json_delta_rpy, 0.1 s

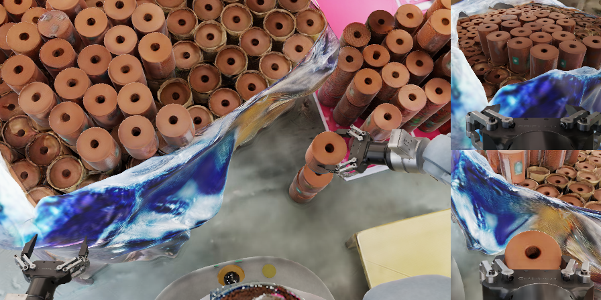R 363 -284 493, 39 61 -69, 84 -54 0, 79. L 295 329 560, 78 -21 -59, -27 -96 -1, 104. Camera 116 13 1631, 25 -6 -97, -23 -97 0

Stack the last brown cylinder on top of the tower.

{"right": {"position": {"x": -1.8, "y": -1.6, "z": -14.9}, "rotation": {"roll": 0.2, "pitch": 0.1, "yaw": -1.0}, "grip": 0.37}}
